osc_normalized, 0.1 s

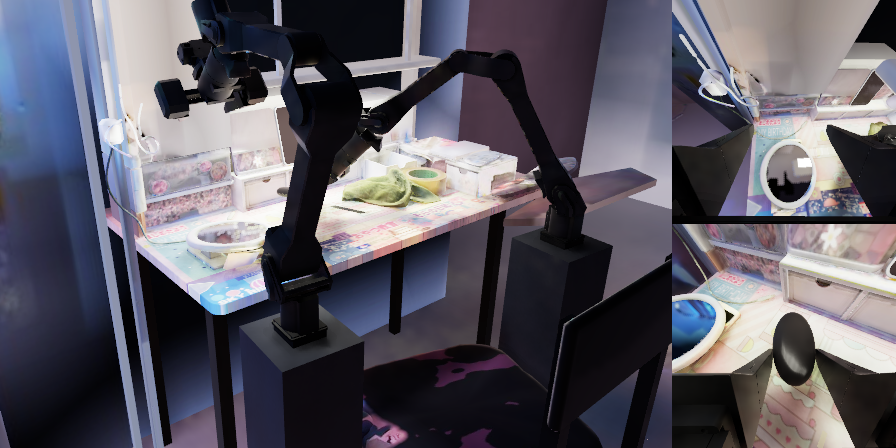R 391 73 64, 52 48 -71, 59 -80 -10, 44. L 349 299 273, 78 -3 -63, 0 -100 5, 85. Camera -685 696 508, 77 -51 -39, -55 -83 0

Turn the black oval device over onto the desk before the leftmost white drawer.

[0.007, 0.001, -0.056, -0.042, -0.019, 0.033, 0.24, 0.008, 0.017, 0.009, 0.033, 0.004, 0.002, -1.00]
